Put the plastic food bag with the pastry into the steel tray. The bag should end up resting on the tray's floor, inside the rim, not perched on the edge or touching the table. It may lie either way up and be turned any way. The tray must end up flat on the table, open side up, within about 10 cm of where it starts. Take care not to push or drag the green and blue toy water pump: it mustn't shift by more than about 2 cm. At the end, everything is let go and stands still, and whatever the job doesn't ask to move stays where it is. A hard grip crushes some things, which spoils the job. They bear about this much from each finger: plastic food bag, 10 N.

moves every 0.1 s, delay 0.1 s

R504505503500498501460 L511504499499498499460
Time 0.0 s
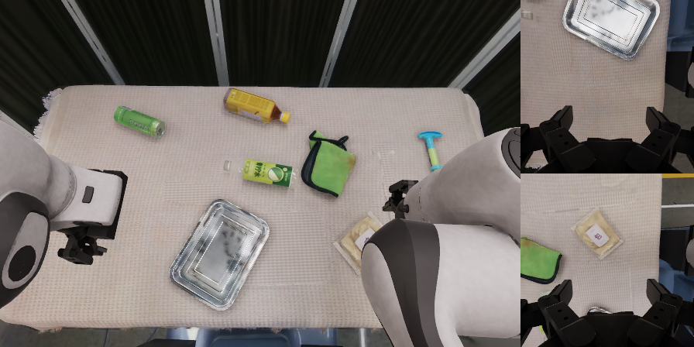C568 R559642276502600500494500400085e550556159 L432642282498600500493500400085e425556164

R508510506499496502460 L523508498499496498460
R517520513499493503460 L547517496498493497460
R523527518499490504467 L561522496498490496460
R526529519499489505476 L568526496497489495460
R524529518498489505485 L565525497497489495460
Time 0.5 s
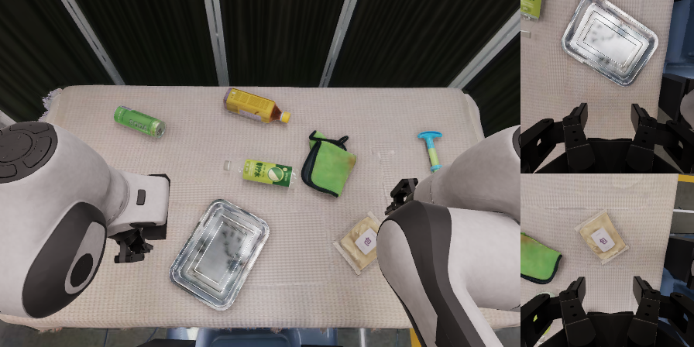C568 R567652281496600498509498400047e553552170 L455650280504600496507496400041e426554169

R521527518498489505494 L564525497497489495460
R520528518499489505500 L566526496497490495468
R520529517499489505500 L566527496497490495478
R520529515499490505500 L564528496497489495488
R517530515498490505500 L564528497497489495500
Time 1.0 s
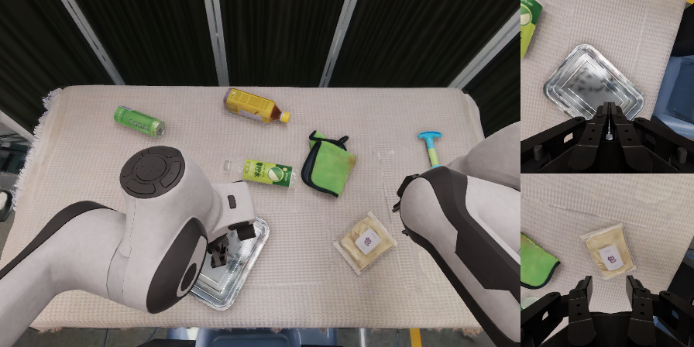C568 R577665288490599494527497404040e557548189 L485663277513599492524490403002e430550184

R517530516499490504500 L564529496497490495500
R516531515499490504500 L563531497498491496500
R515531513499490505500 L563532497498490496500
R514531511499491505500 L562533497497490496499
R513531512499491504500 L562534497497491495499
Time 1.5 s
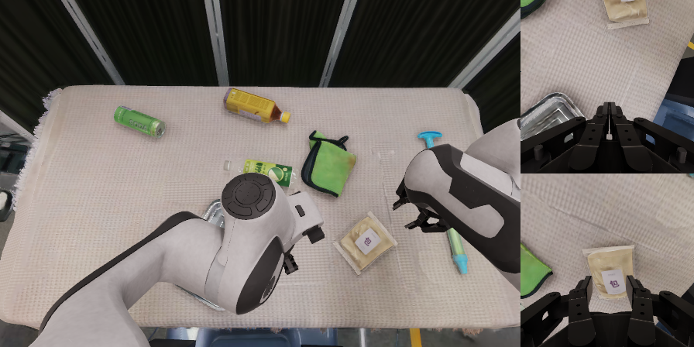C568 R585681294483598489544498410040e560550211 L517678274522597491540483410001e441550207

R510532510499491504500 L560536498498491496499
R508533508499492504500 L559538497498491496499
R506529506499493503500 L550534497498493497499
R504525504500494503500 L541530499499495497499
R501516504500496502500 L526519501500496499499
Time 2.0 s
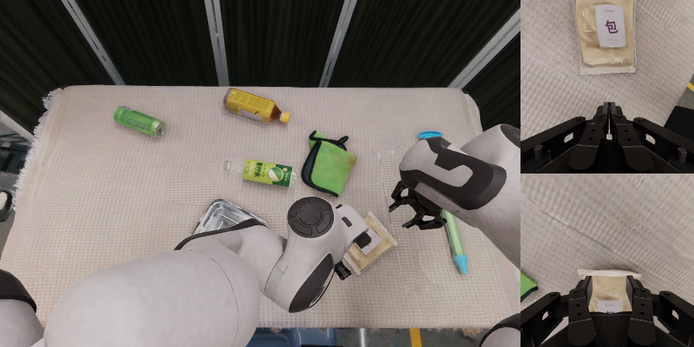C568 R590697297479597484557499418040e561557229 L546696271530595490551475418001e455560232

R502511502 L518513500
R500504501 L507505501
R499502501 L502502502
hold
hold
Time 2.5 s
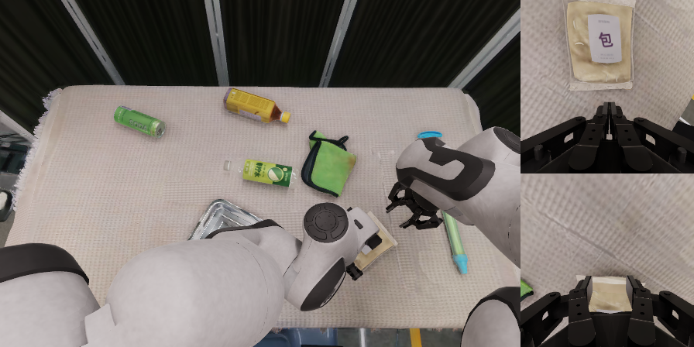C568 R590701298479596484559499419040e561559233 L552701271531595491553475419001e461565236

hold
R501508498500501500500 L502508502500501500499
R502516495500503500500 L504516504500503500499
R500522495 L506522504
R498522497 L506523504
R497516501 L503516502
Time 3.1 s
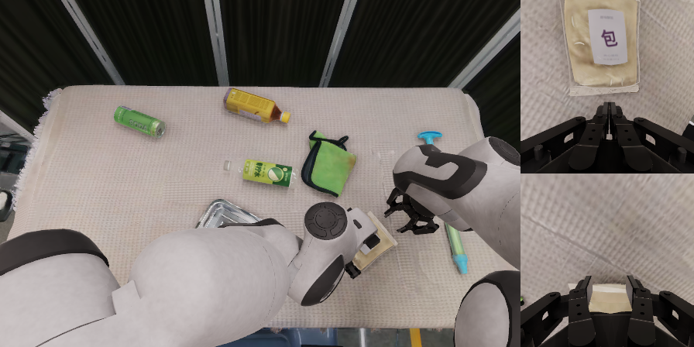C568 R590707296478596484557499418040e562561236 L553707272531595490551475418001e463568240

R499512500 L502512502
R500507501 L501507502
R500505501 L501506501
R500504501 L501505500
R500504501 L501504500
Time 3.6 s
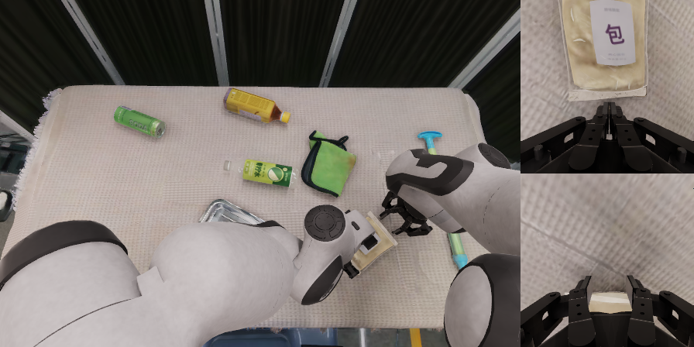C568 R589712296478596484557499418040e562563240 L554712272531595490551475418001e465572243

R500503501 L501503501
R500503501 L501503501
R501503501 L500504501
R501503501 L500504500
R500502501 L500504500
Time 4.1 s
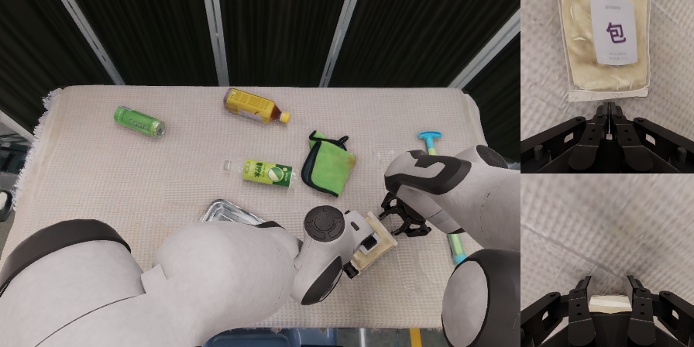C568 R590713296478596484557499418040e562564241 L554713272531595490551475418001e466572243

R500502501 L500505500
R500502501 L500505500
R500502501 L500505500
R500502501 L500505500
R500502501 L500505500
R500502501 L500505500
R500502501 L500505500
R500502501 L500505500
R500502501 L500505500
R500502501 L500505500
R500502501 L500505500
R500502501 L500505500
R500502501 L500505500
R500502501 L500505500
R498500500 L503501502
R496498498 L505498503
R492498496 L509498506
R489498493 L510499507
R490499493 L509501507
R491499494 L509502506
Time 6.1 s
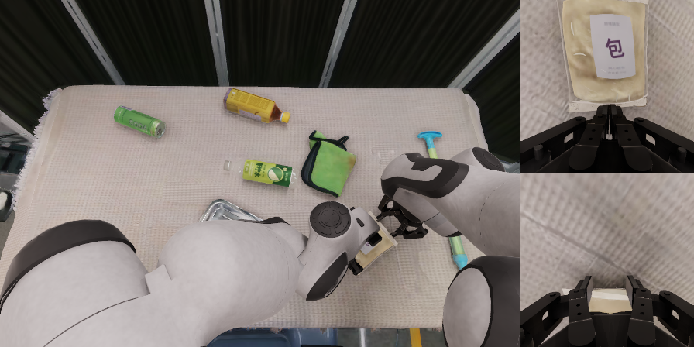C568 R587713294478596484557499418040e562563240 L557712274531595490551475418001e467573243

R493499496 L506501504
R494500496 L505501503
R495500497 L504500503
R495499497 L503500503
R495495497 L503496502
R495491497 L503492502
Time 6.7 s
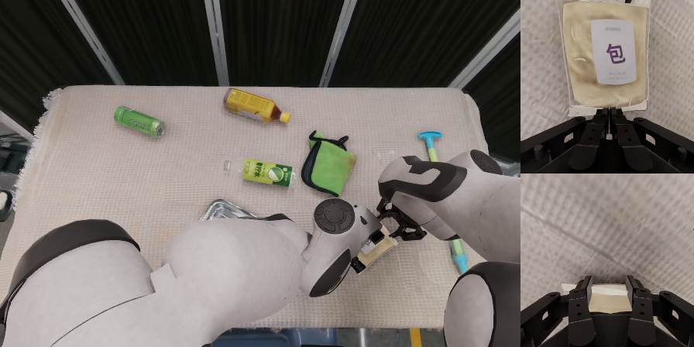C568 R586713294479597485557500418040e561562238 L558712275530595490551475418001e468573243

R495485497 L503485502
R495482497 L503480502
R496480496 L503478501
R496480496 L503478501
R496488496 L503486500
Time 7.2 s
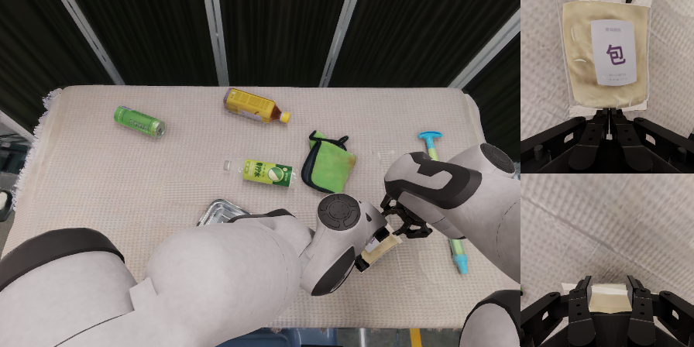C568 R586705294479597485557500418040e561558233 L558705275530595490551475417001e465570240

R495496496 L502494501
R496502496 L503500501
R496501497 L504500502
R497500498 L504498503
R497500498 L504498502
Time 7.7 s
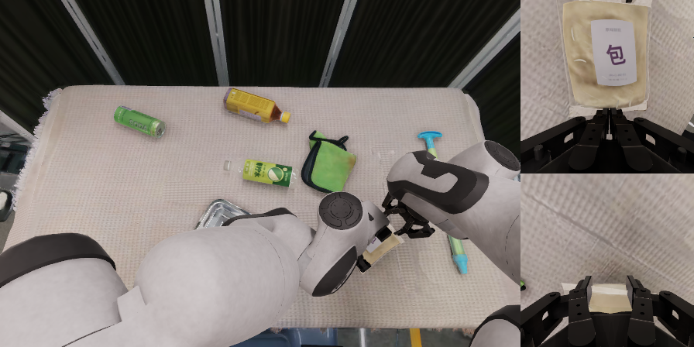C568 R586703293479597485557500418040e560557230 L558703275530595489551475418001e464568239

R496500498 L504498502
R496500498 L504498502
R496500498 L504498502
R497500498 L504498502
R497500498 L504498502
R497500498 L504498502
R497500498 L504498502
R491500497 L500498502
R486500496 L496498502
R476500495 L485498501500499498499
R469499494 L478497501
R459499494 L468497500499499498499
R453500493499499501500 L462496499
R445500492 L455496498499500497499
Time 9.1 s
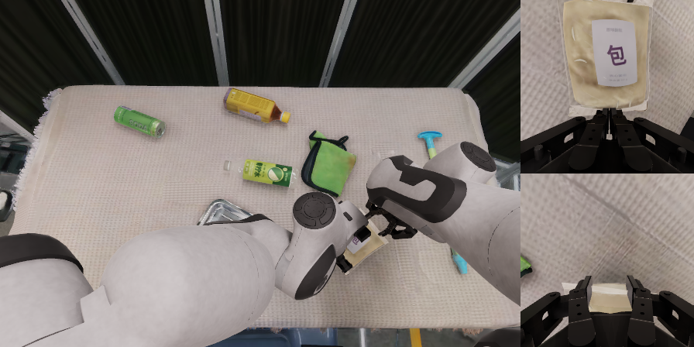C568 R573703293479597485557500418040e557556228 L545703274530595488551473418001e458564238

R441500492 L451496497500500497499
R440500492 L449496498500500497499
R440500492 L450496498
R441500492 L451495497500499497499
R441500492499499501500 L451495497499499497499
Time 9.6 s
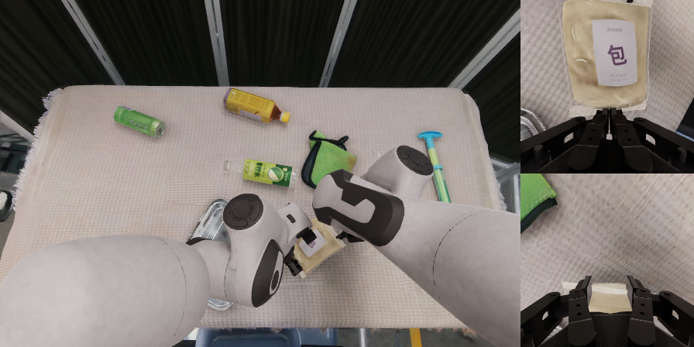C568 R545703291479596484558500419040e551554225 L517703272532594486551471419001e445557233

R441500492 L451495497499500497499
R441500493 L451495498
R441500493 L451496498499500498499
R440501493 L451496498
R440501494 L451496499499500497499
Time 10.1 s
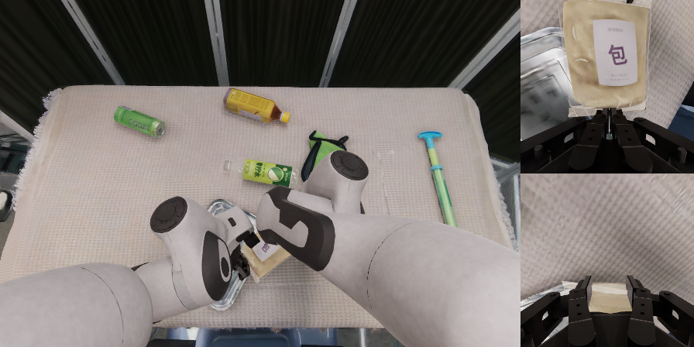C568 R517703289479596484559500419040e544554224 L489703270533593484550468420001e439552221

R440501494500499500500 L451496498499499497499
R447501494 L458496499
R454501495 L465496500
R468501496 L478496501
R475501497 L485496502499500498499
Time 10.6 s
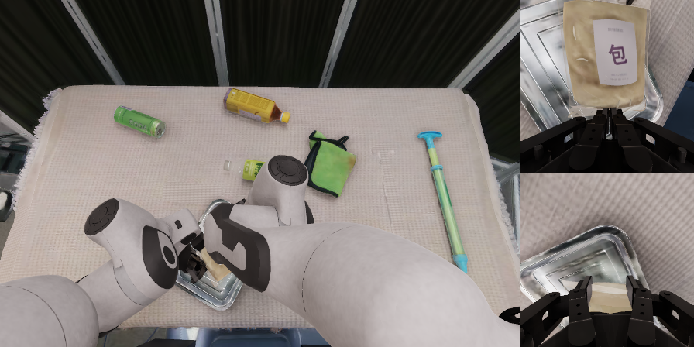C568 R492703287479596485559500420040e537556226 L464703268535592483551466421001e437550213

R487501497 L497497502
R492501498 L503497503
R496500498 L506498503
R496500498 L506498503
R495500498 L506498503
R495500498 L506498503
R495500498 L505498503
R495500498 L505498503
R495500498 L505498503
R495500498 L505498503
R495500498 L505498503
R495500498 L505498503
R495500498 L505498503
R496506501499498500500 L507503504501498499499
R496511503499496500500 L508509505501496499499
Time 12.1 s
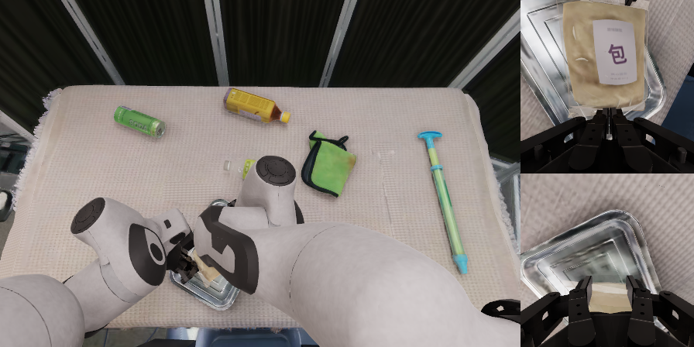C568 R488703287479596484560500420040e535557228 L461703268536592482551465421001e435550214

R496516503499497500500 L508514505501497499499
R496515500 L506514505
R495512499 L505511504
R494510498 L504509503
R494507498 L504506503
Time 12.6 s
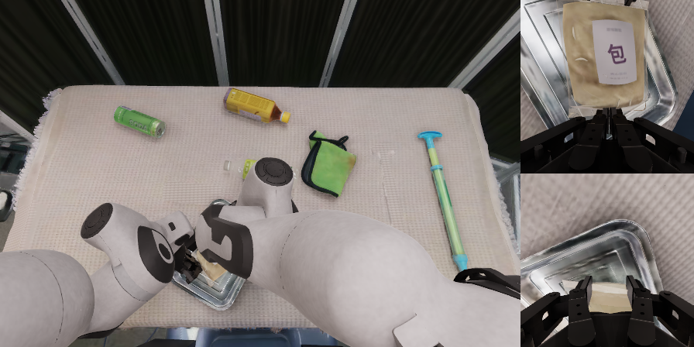C568 R489710288480597483562499421040e533560232 L462709269536592483552465422001e433551223

R494505499 L504504504
R495503499 L504502504
R494503499 L504501504
R495502498 L504500503
R495502498 L504500503
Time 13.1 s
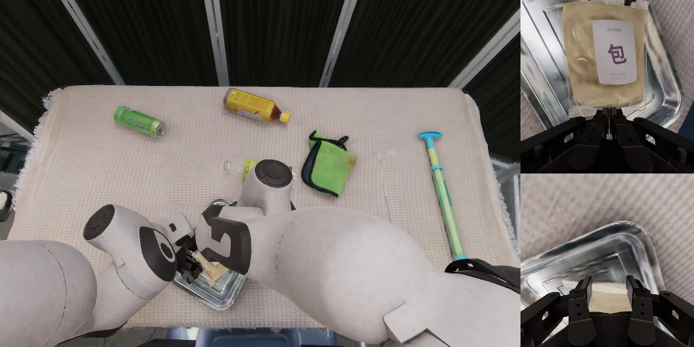C568 R489712288480597483562499421040e533561234 L462711269536592483552465422001e432552226

R495502498 L504500503
R495502498 L504499503
R495502498 L504499503
R495502498 L504499503
R495502498 L504499503
R495501498 L504499503
R495501498 L504499503
R495501498 L504499503
R495501498 L504499503
R495501498 L504499503
R495501498 L505499503
R501502503 L498499497
R508502509 L491499492
R509492509 L490490491
R507482508 L493481493
R505464506500499500540 L495464494500500500540
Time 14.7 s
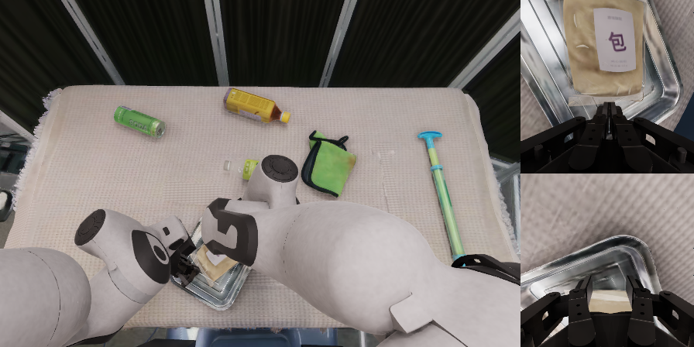C568 R491710291479596483562499421040e534561234 L459709267537591484552465422001e433552220

R509454507500500500540 L491455490499500500540
R520450514500500500540 L482450482499500500540
R525451519500500500533 L477451478499500500540
R517474513500500499525 L484473484499500500540
R505493505499500499517 L494492493499500500540
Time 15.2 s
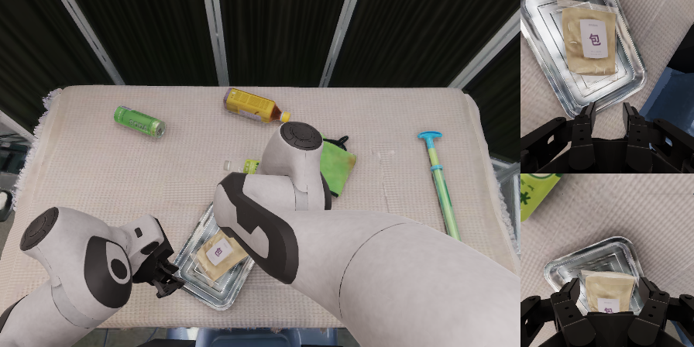C568 R498688296478596483562500421072e541553221 L452687262537592485553466422037e444551184

R497505499500499499509 L502505500499500499540
R499502502 L501503501500500499534
R502498503 L500499499500500500524
R502499502 L500500498500500500515
L500500498500500500506
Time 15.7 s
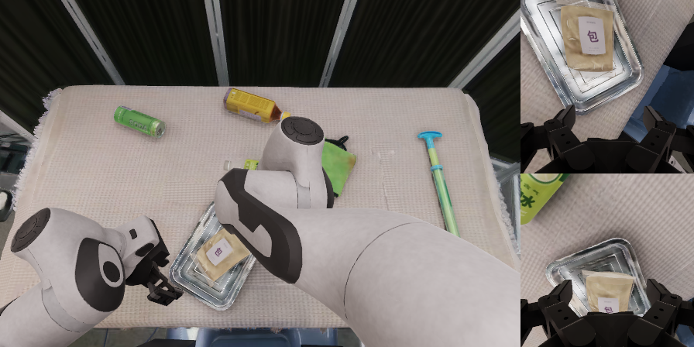C568 R498688296479596483562500422085e542553220 L452687261537591484552465422082e445552181

hold
hold
hold
hold
hold
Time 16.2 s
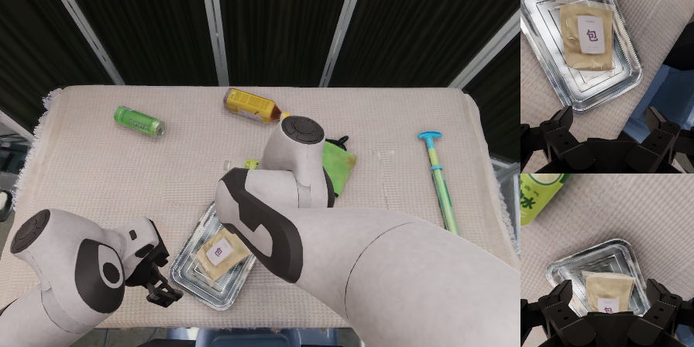C568 R499688297479596483562500422085e542553220 L452687261537591484552465422085e445552180

hold
hold
hold
hold
hold
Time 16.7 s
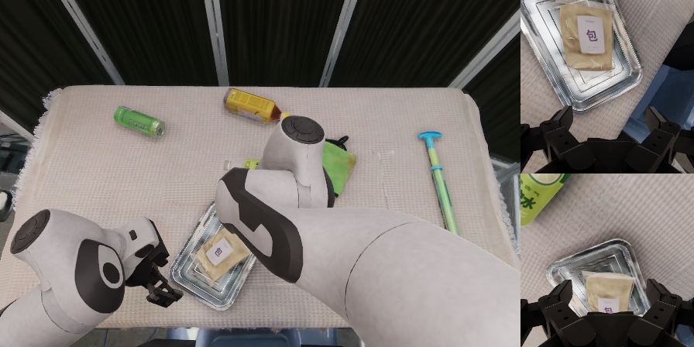C568 R499688297479596483562500422085e542553220 L452687261537591484552465422085e445552180

hold
hold
hold
hold
hold
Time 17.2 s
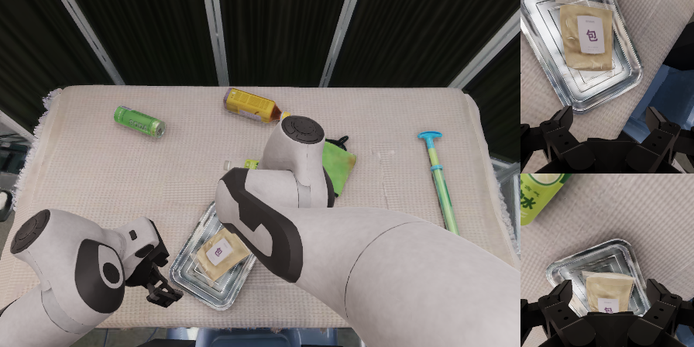C568 R499688297479596483562500422085e542553221 L452687261537591484552465422085e445552180

done
